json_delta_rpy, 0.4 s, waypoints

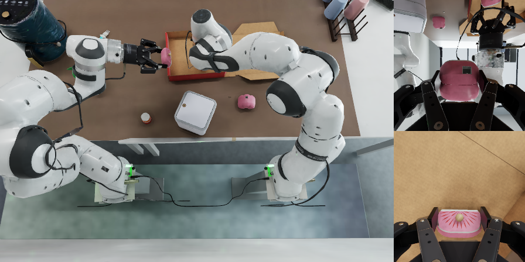R 512 -25 29, 5 -6 -100, -82 -57 -1, 64. L 394 137 253, 5 -94 -34, 100 5 -1, 64. Camera -156 16 1131, 27 0 -96, -1 -100 0

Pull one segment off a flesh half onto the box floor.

{"right": {"position": {"x": 3.1, "y": 0.7, "z": -10.5}, "rotation": {"roll": 1.0, "pitch": 1.3, "yaw": 0.4}, "grip": 0.33}, "left": {"position": {"x": -0.7, "y": 0.1, "z": -0.1}, "rotation": {"roll": -0.5, "pitch": 0.0, "yaw": 0.4}, "grip": 0.27}}
